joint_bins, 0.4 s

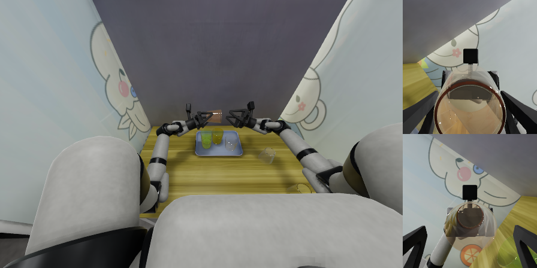R joints -14 31 -10 -86 72 42 -58, 579 -87 239, 32 92 21, 57 -1 -82, 89. L joints -5 9 2 -94 51 55 -55, 577 15 236, 32 -92 21, -56 0 83, 63. Torso joints 630. Base. Camera 67 57 626, 70 1 -72, -1 -100 -2

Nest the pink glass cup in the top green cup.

131 116 123 120 128 125 146 255 128 128 128 128 128 128 128 62 128 128 128 128
